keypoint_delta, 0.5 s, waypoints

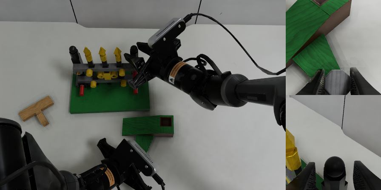R -19 541 406, -69 31 65, 68 -4 73, 37. L -6 673 181, 55 65 53, 69 0 -72, 24. Camera 700, 0 89 47, 100 0 0

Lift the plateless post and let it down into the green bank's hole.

R500500500519499521480501479 L500500500491500509509500491
